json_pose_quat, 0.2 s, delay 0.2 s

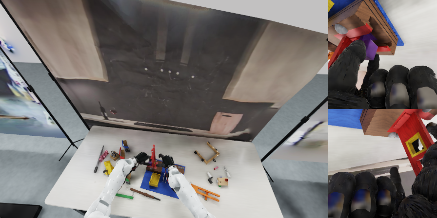R 508 9 113, 15 81 -56, -98 18 -1, 55, tips -18 -108 188, -19 -178 187, -4 -125 121, 9 -127 110, 20 -126 101. L 520 91 64, -20 -75 -63, 97 -22 -4, 17, tips 6 125 184, 0 162 182, 1 125 124, 13 124 111, 23 124 101. Camera -57 -39 1274, 71 3 -71, 5 -100 1
{"right": {"position": [0.508, 0.009, 0.113], "rotation": [0.362, -0.570, 0.676, 0.294], "gripper": 0.055, "thumb": [-0.018, -0.108, 0.188], "index": [-0.019, -0.178, 0.187], "middle": [-0.004, -0.125, 0.121], "ring": [0.009, -0.127, 0.110], "little": [0.020, -0.126, 0.101]}, "left": {"position": [0.520, 0.091, 0.064], "rotation": [0.253, 0.699, 0.571, -0.348], "gripper": 0.017, "thumb": [0.006, 0.125, 0.184], "index": [0.000, 0.162, 0.182], "middle": [0.001, 0.125, 0.124], "ring": [0.013, 0.124, 0.111], "little": [0.023, 0.124, 0.101]}}

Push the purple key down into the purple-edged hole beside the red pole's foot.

{"right": {"position": [0.500, -0.019, 0.113], "rotation": [0.357, -0.590, 0.657, 0.306], "gripper": 0.058, "index": [-0.018, -0.178, 0.187], "little": [0.020, -0.126, 0.100]}, "left": {"gripper": 0.032, "thumb": [0.002, 0.121, 0.186], "index": [-0.003, 0.166, 0.184]}}
